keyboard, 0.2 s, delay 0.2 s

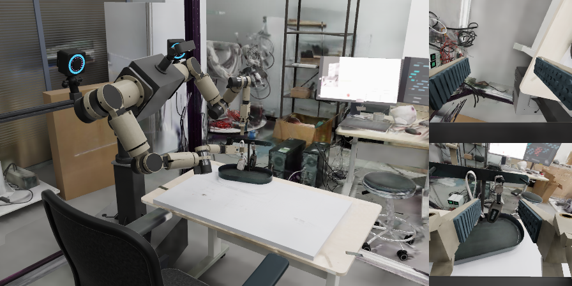R 135 700 1818, 62 29 73, 79 -19 -59, 48. L 175 738 2197, -3 100 -1, -31 -2 -95, 76. Camera 884, 0 34 94, 100 0 0

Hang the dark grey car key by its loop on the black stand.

esc
